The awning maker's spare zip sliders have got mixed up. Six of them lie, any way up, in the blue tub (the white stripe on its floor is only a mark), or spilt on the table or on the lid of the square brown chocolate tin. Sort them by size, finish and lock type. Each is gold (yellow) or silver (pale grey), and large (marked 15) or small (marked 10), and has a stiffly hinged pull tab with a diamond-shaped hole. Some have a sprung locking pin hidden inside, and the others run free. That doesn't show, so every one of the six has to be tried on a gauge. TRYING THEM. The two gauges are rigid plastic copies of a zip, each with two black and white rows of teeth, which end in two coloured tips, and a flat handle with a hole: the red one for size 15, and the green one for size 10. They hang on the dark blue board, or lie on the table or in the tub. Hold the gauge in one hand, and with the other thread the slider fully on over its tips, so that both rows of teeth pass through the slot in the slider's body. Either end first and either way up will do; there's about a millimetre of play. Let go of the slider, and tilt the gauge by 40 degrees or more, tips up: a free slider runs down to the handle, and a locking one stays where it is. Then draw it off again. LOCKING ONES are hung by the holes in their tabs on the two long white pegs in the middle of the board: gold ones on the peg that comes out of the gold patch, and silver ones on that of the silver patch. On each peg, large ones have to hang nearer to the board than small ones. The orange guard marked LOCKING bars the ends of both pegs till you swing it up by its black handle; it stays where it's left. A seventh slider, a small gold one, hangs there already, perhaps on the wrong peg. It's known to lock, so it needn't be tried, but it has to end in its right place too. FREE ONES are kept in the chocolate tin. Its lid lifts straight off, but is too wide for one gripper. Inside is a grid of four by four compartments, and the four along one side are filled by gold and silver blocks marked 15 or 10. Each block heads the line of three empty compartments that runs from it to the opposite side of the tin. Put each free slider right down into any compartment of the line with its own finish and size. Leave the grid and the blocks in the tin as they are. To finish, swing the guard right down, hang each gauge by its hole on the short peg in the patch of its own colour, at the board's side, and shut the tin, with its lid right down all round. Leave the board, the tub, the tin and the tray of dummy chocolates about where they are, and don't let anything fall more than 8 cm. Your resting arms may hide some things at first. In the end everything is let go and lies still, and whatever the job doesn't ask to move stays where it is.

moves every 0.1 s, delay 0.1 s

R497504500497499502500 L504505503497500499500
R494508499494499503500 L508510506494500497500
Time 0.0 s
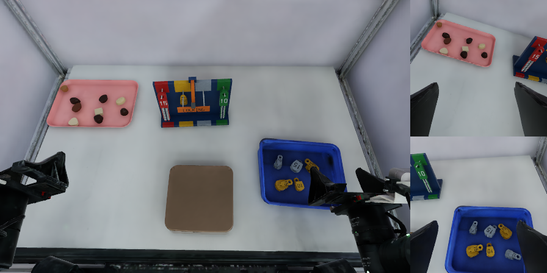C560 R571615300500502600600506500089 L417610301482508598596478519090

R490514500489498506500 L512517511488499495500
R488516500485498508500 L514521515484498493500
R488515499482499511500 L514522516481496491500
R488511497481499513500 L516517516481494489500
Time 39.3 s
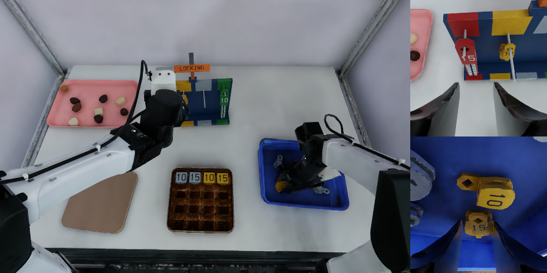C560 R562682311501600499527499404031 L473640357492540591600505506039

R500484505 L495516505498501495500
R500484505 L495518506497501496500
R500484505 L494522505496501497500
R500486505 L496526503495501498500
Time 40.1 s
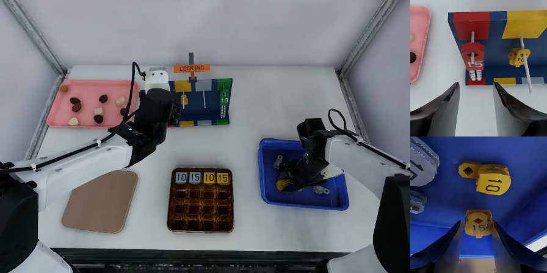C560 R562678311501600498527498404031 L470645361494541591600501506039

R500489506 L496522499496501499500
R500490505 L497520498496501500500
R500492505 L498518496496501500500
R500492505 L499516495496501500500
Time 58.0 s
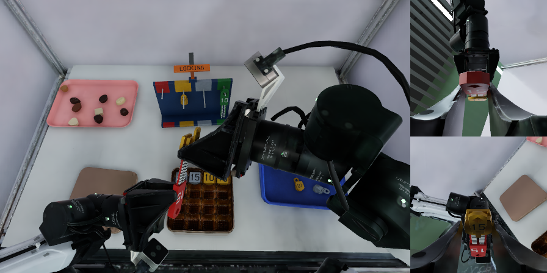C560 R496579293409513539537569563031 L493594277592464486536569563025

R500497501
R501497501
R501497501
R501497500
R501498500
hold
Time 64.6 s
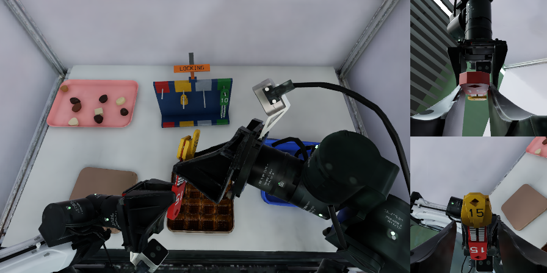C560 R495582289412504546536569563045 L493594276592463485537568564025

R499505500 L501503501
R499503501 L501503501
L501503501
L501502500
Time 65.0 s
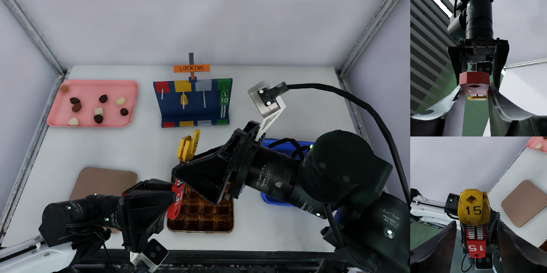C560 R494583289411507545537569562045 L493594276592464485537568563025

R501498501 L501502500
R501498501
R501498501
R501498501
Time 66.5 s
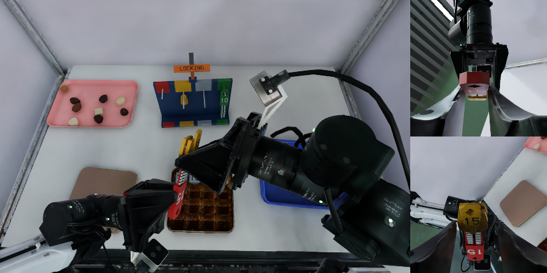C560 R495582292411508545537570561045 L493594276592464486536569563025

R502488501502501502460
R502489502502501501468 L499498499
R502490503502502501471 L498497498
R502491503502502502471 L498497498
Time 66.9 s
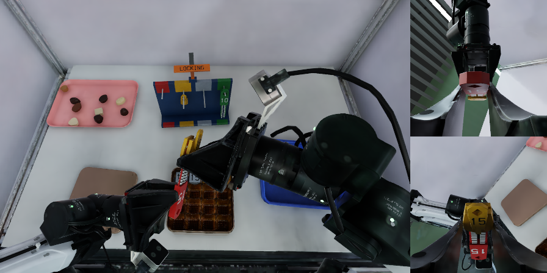C560 R495582291410508543536570561030 L494595277593465486536570562025

R502493502502502502471 L499498499
R501497499502501502507
R501500497502501502500
R500501496502501501500
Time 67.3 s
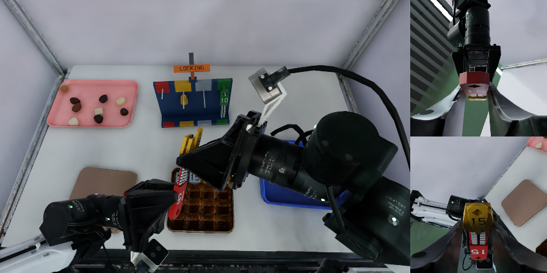C560 R495581291410508543536570562031 L493594276592465486536569562025

R500503494502502501500
R500505494502502501500
R499508492502502501500
R499509494
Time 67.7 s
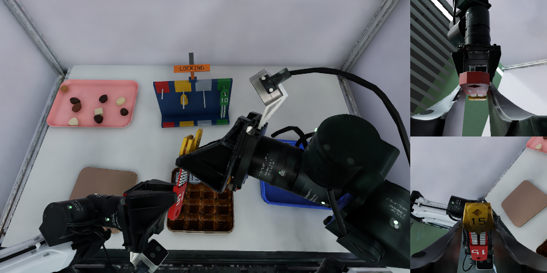C560 R495581291411507544536570562031 L493594276592465485537569563025

R499510494
R498512494 L500500503
R498512494 L500500503
R498512494 L500500503
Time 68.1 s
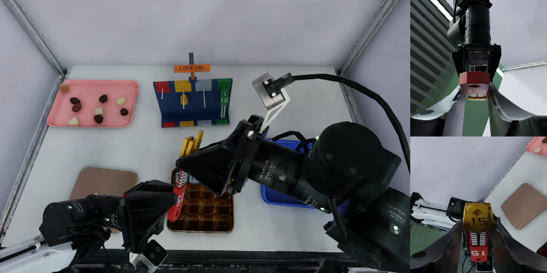C560 R495581290411505546537569562031 L493594276592465484537568563025

R498512494500499499515 L500500503
R498512494499498499515 L500500502
R498511494499498499513 L500500502
R498505498 L501502502
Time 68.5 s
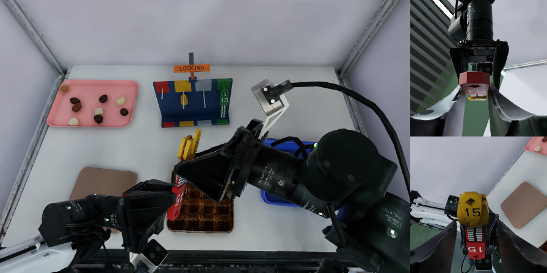C560 R495583289411506546537569562044 L493594276592464485537568563025

R498501498 L501503501
R499498499 L501503501
R500498499 L501503501
L501503501
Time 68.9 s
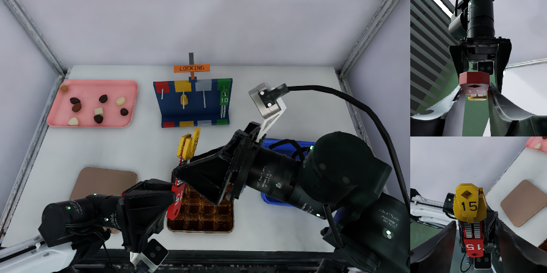C560 R495584289411506545537569562045 L493593276592463485537568564025

L502503500
L502503500
L502503500
L501503500
L501503500
L501502500
L501502500
L501502500
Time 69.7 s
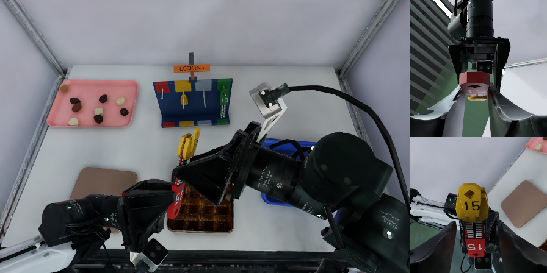C560 R495584289411506545536569562045 L493594276592464486537568563025

hold
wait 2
R500495503
R501490507
R502486509
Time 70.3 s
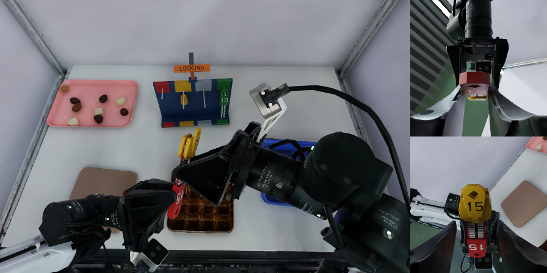C560 R495584289411506545536569562045 L493594276592464486536569563025

R502482512
R501485509
R500490505
R499496503
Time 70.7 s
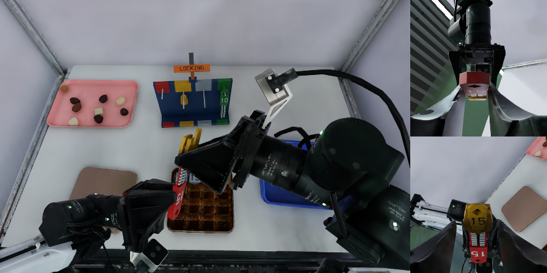C560 R496579292411504546535569563045 L493594276592464485537569563025

R499498502
R499497502499499498460
R499497503499500498460
R500496503500500498467
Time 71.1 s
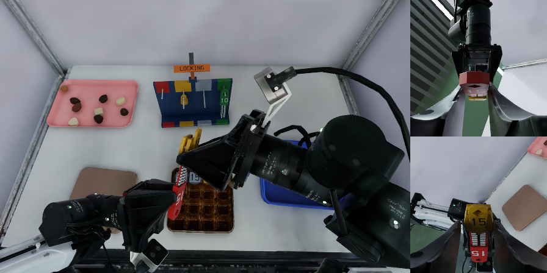C560 R496580292411505545535569563032 L493594276592464485537568563025

R500497503500500499471
R500497502501500499471
R500498501501500500471
R499501499501501500507
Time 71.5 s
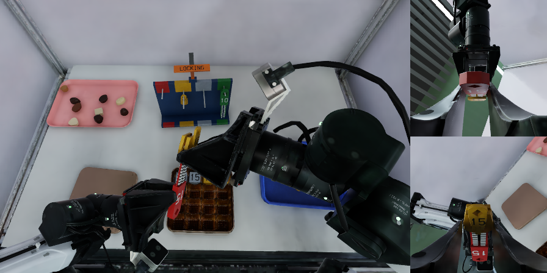C560 R495579292411506544536569563031 L493594276592464486536568563025

R498504496
R498507494
R498509493
R498510492
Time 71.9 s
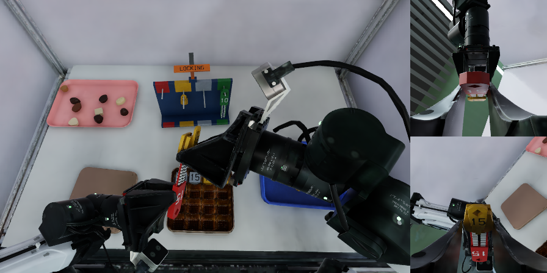C560 R495579292411507545536569563031 L493594276592464486536568563025

R497511491
R497511492
R497510493
R498508494
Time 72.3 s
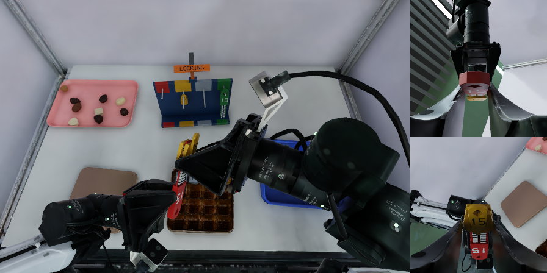C560 R495581290411507544537569563031 L493594276592464485536568563025

R498507495
R498507495
R499506496
R499506496500500501515
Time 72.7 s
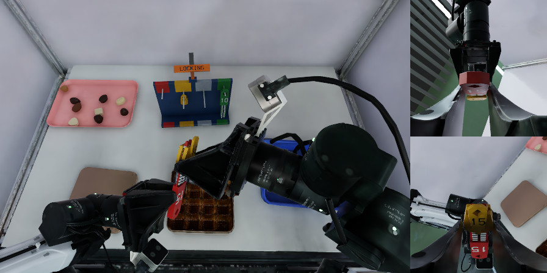C560 R495582289411507545537569563031 L493594276592464486536568563025

R499505497500500501515
R499505497500500501512
R499504497
R500501498
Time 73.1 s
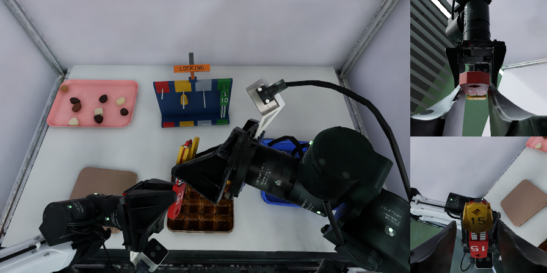C560 R494583289411507544537569563045 L493594276592464486536569563025

hold
R501498501
hold
hold
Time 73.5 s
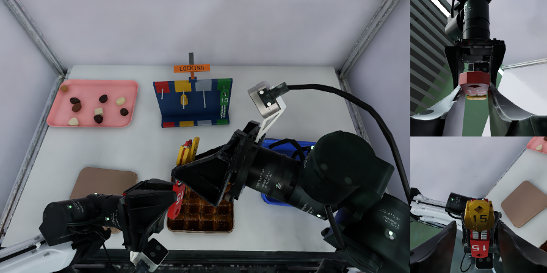C560 R494583288411506545536568563045 L493594276592464486536569563025

R500502501
R500502501
R500502500
R500502500
R500502501
R500502501
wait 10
R508501495
R517501491
R527504489501503497500
R536503488503506495500
R531514500506512491500
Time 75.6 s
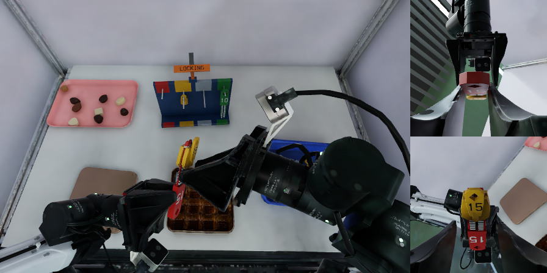C560 R498584286411507546537569562045 L493594276592464486536569563025

R524529515507517486500
R512543530507520483500
R504548537507520482500
R501540535508517484500
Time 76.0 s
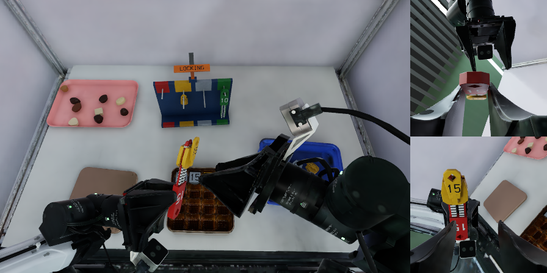C560 R505590289419512557551562560045 L493594276592464486536569563025

R499532536509516487500
R496524537511515490500
R493521539512515492500
R494512530510511495500
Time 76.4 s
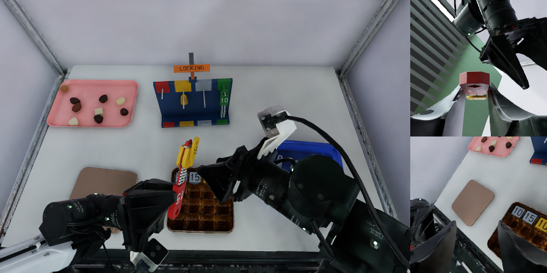C560 R504604298430522568568551553045 L493594276592464486536569563025

R493511530510511495500
R492508531511511496500
R489513536511512495500
R490512529509509495500
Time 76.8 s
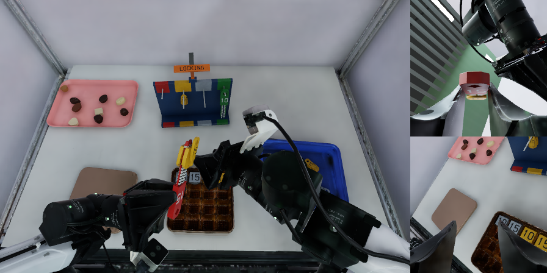C560 R502612307439523576576543548045 L493594276592464486536569563025

R490512530509509495496
R490509531510510496500
R488513536510511495500
R492511529508510496500
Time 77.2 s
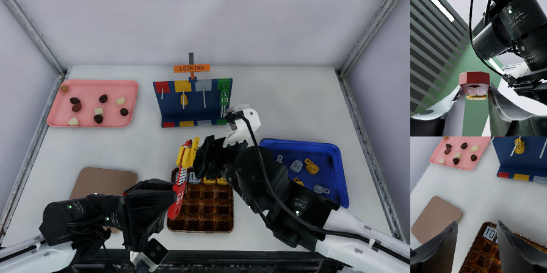C560 R498620315447524581583536543042 L493594276592464486536569563025

R492511530508510496500
R492507532510511496500
R490511537511512495500
R492508531509510496500
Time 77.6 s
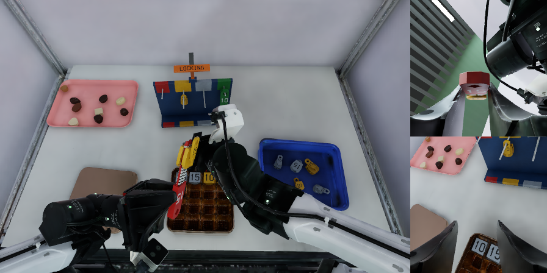C560 R495629323456525586588528537041 L493594276592464486536569563025

R492502533510510497500
R490494535511511498500
R486497541512513497500
R489496535510511498500
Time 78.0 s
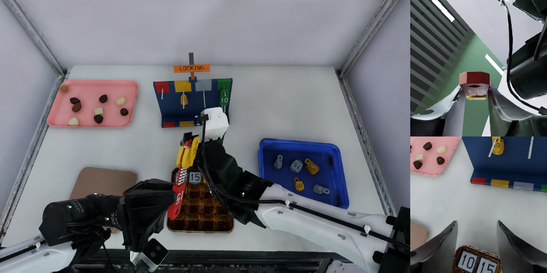C560 R492638331464525590593520532041 L493594276592464486536569563025

R492500535510511497500
R493499536511512497500
R491499540512513496500
R493499535510512496500
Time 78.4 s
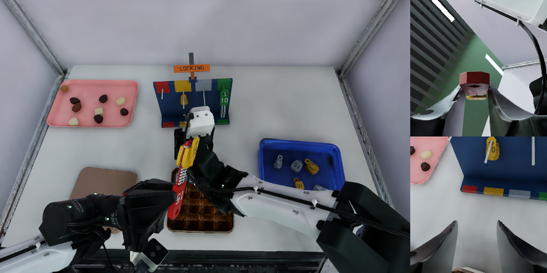C560 R488645339473523593596513525041 L493594276592464486536569563025

R498498531509512496500
R500492529509511497500
R499489528509511498500
R500492526508510498500
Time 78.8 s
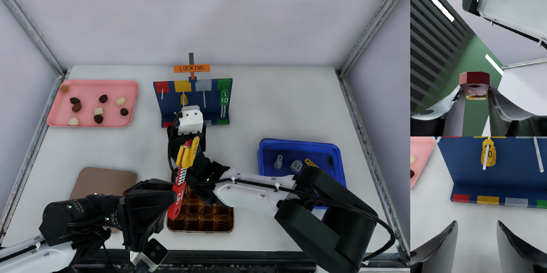C560 R486651346481520596598506518041 L493594276592464486536569563025

R501493521507509498500
R501492519506508499500
R501490518506507499500
R501490517506506499500
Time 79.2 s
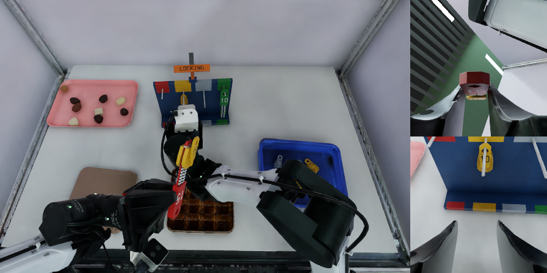C560 R485653350487517598599502513041 L493594276592464486536569563025

R501491517505506499500
R501492516505506499500
R501491514504505499500
R501489511504505500500
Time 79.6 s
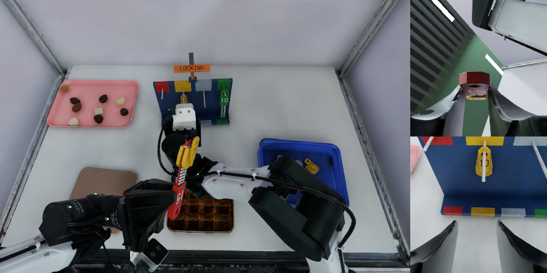C560 R485654352490516598599500510041 L493594276592464486536569563025

R502488509504504500500
R502487509504504501500
R501489508503503501500
R501489508503503501500
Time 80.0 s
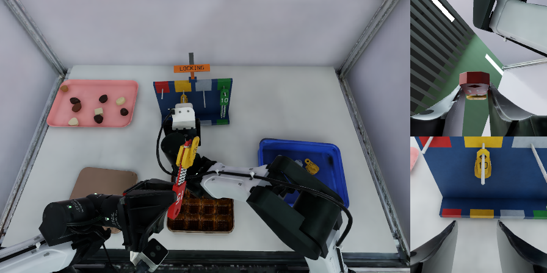C560 R485654353491515599600500509041 L493594276592464486536569563025

R501491507503502500500
R501494505
R501498502
hold
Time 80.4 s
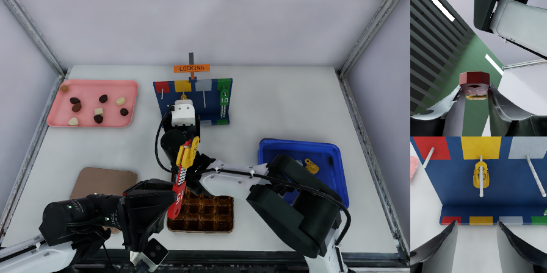C560 R485651355493512599600500507041 L493594276592464486536569563025

hold
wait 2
R500500508
R500500516
R500500526
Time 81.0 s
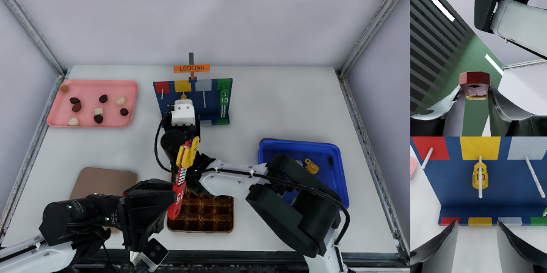C560 R485651356494511599600500506041 L493594276592464486536569563025

R500502530
R498504522498498498500
R496507517497497497500
R495509513497496497500
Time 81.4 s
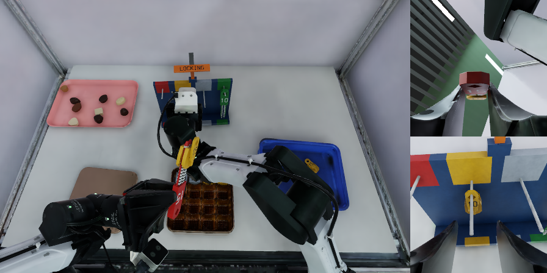C560 R487649365498509600600502502041 L493594276592464486536569563025

R494509509497496497500
R496511510496496497500
R497510509496496497500
R496508509497496497500
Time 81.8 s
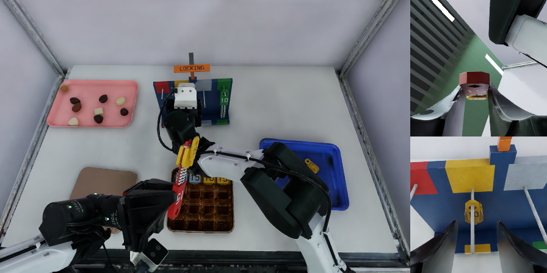C560 R486650369497509600600502503041 L493594276592464486536569563025

R496509508497496497500
R496510507497497497500
R495510507496497497500
R495509506496497497500
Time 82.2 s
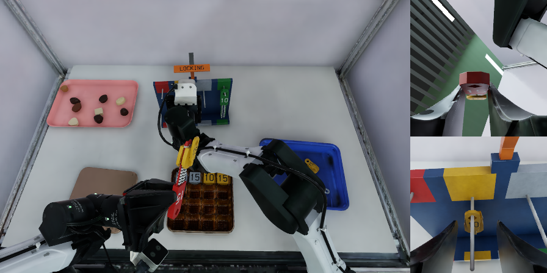C560 R486650372497509600600502503041 L493594276592464486536569563025

R496508503497496497500
R497508501497496498500
R498509499497496498500
R497509498497497498500
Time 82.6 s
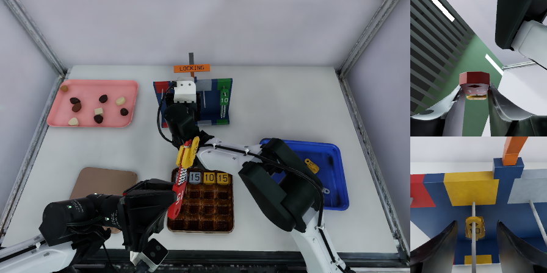C560 R486650374497509600600501503041 L493594276592464486536569563025

R497509498497497498500
R497508498497497498500
R498508498497497498500
R499507498497498498500
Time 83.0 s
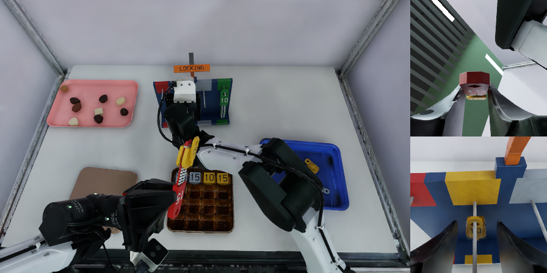C560 R485650374496510599600501504041 L493594276592464486536569563025

R500506499
R501504499
R501502500
hold
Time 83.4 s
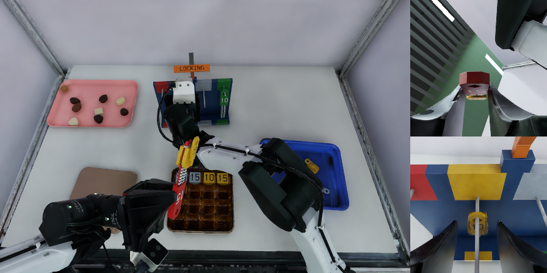C560 R485652373494512599600499506041 L493594276592464486536569563025

hold
hold
R501500500501500500460
R500500500501500500460
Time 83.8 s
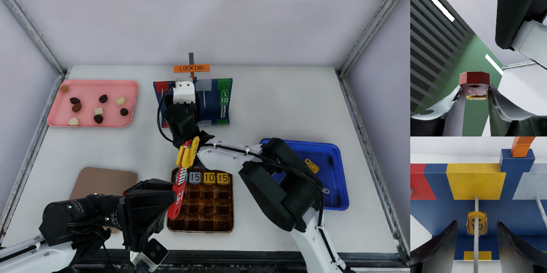C560 R485652373494513599600499506035 L493594276592464486536569563025

R500500500501500501472
R500500500500500501479
R500499499500500501478
R500499500501500501478
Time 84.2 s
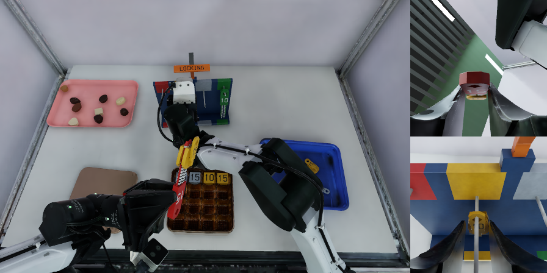C560 R485652373494513599600499506023 L493594276592464486536569563025

R500498497
R500497495
R500496487
R501496480
R502495471
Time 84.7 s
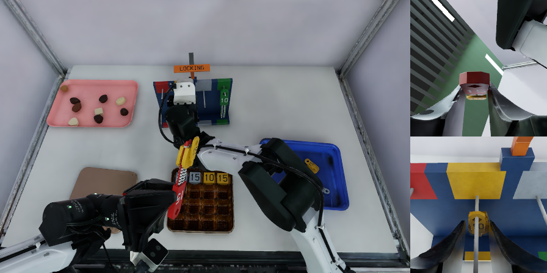C560 R485652373493511599600501507023 L493594276592464486536569563025

R505495465498502498490
R505495461497502497490
R505495460497503497490
R505495462497503498490
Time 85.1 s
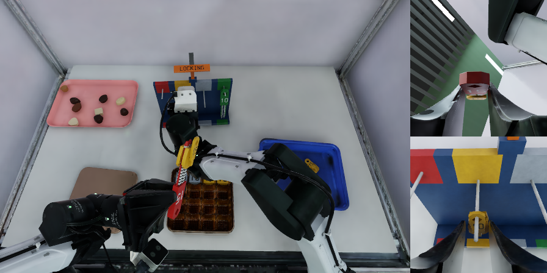C560 R485651365492510599600501508023 L493594276592464486536569563025

R505495464498503498490
R504495470498503498490
R504496474498502499490
R502486479
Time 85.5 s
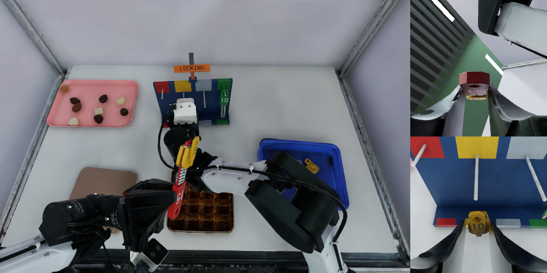C560 R486654356493513599600497508023 L493594276592464486536569563025

R503478481502502503490
R511474480505502504490
R519473479507502504490
R532474486509501504490
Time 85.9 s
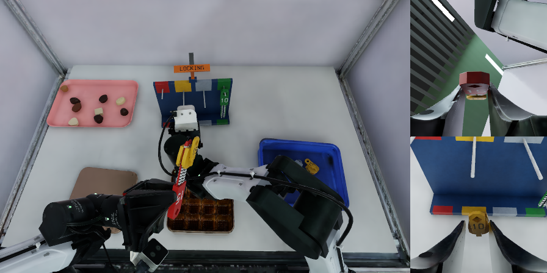C560 R489656352493515599600495508023 L493594276592464486536569563025

R536471495511501505490
R535468503512501506490
R523467515511500507490
R511468520510499506490
